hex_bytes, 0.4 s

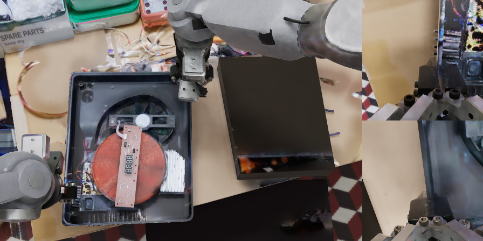R 22 982 444, -1 100 -9, -100 -1 0, 4. L -248 982 208, -1 99 14, 100 0 3, 4. Camera 1028, 0 93 36, 100 0 0

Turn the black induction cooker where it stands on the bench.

7F38088808187FC7E2FFF7E180E8838048057E4FFF
